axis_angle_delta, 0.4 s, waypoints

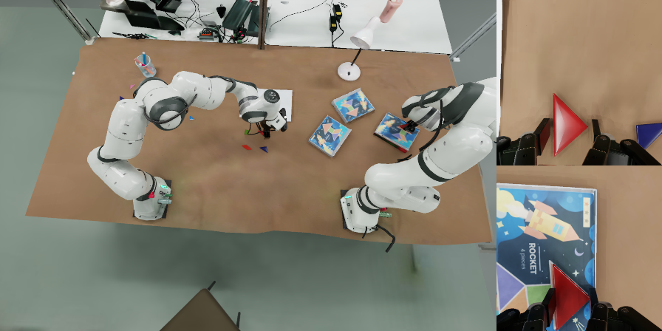R 431 -826 43, 13 -8 -99, 84 -52 16, 40. L 360 -42 16, 0 0 -100, -99 -10 0, 51. Camera -209 18 1172, 31 2 -95, 6 -100 0

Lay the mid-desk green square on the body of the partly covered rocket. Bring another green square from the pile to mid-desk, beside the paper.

right position: 0.0 0.0 0.4; gripper: 5.1
left position: 0.2 1.5 3.6; rotation: 0.43 0.06 0.90 0.6; gripper: 3.9
